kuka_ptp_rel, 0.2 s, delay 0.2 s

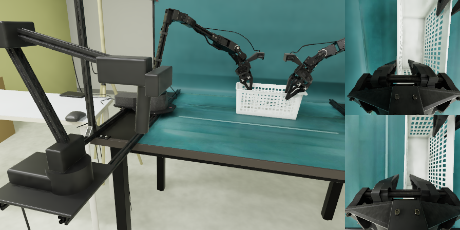R joints -13 -13 44 12 30 -23, 63 -124 117, 1 50 -86, 100 0 1, 29. L joints 29 13 14 -20 39 41, 188 24 108, 1 -48 -88, -100 0 -2, 31. Camera -1054 121 398, 91 22 -35, 24 -97 1

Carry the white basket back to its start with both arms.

R: PTP_REL {A1 -0.11, A2 -0.08, A3 0.06, A4 0.35, A5 0.07, A6 -0.38}
R: GRIP(30.6)
L: PTP_REL {A1 0.06, A2 -0.26, A3 0.55, A4 -0.20, A5 -0.64, A6 0.23}
L: GRIP(31.3)
